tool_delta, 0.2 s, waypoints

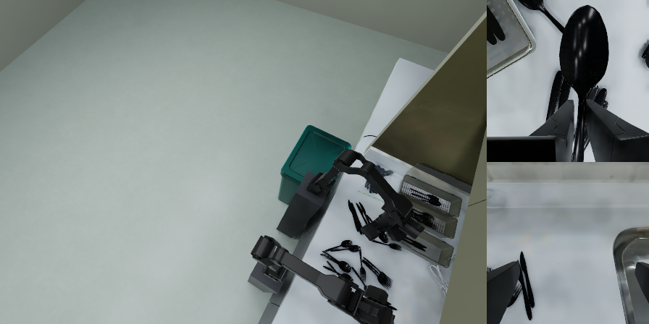R 425 981 -103, 66 63 -41, -53 0 -85, 85. L 584 1163 244, 11 99 -8, -87 5 -49, 6. Camera 1263, 0 90 44, 100 0 0

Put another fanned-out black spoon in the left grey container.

R500500500 L500431490512496483496
